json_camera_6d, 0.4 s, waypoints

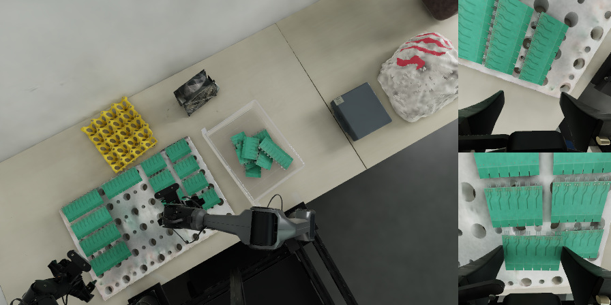R -156 201 1012, -1 13 99, 90 -44 6, 83. L -471 394 931, 1 16 99, 78 62 -11, 82. Camera 1111, 0 -15 -99
{"right": {"position": [-0.156, 0.201, 1.012], "rotation": [-0.440, -0.891, 0.109, 0.898, -0.436, 0.062], "gripper": 0.083}, "left": {"position": [-0.471, 0.394, 0.931], "rotation": [0.627, -0.769, 0.120, 0.779, 0.618, -0.107], "gripper": 0.082}}

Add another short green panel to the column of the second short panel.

{"right": {"position": [-0.171, 0.224, 1.034], "rotation": [-0.511, -0.855, 0.088, 0.859, -0.507, 0.069], "gripper": 0.042}, "left": {"position": [-0.471, 0.394, 0.931], "rotation": [0.627, -0.770, 0.120, 0.779, 0.618, -0.107], "gripper": 0.082}}
